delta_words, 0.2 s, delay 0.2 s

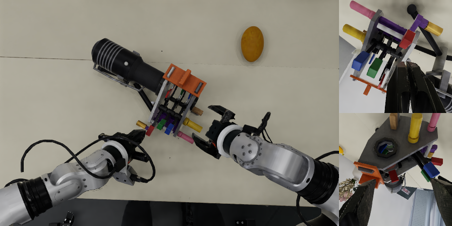R 73 632 141, -41 75 51, -49 28 -82, 60. L -66 697 131, 46 68 57, -88 39 25, 0. Camera 840, 0 97 25, 100 0 0

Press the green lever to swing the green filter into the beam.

R right 31 down 16 near 33 tipnear 12 ccw 1 tipleft 11 open 1 L left 2 up 35 away 4 tipaway 4 cw 2 tipleft 18
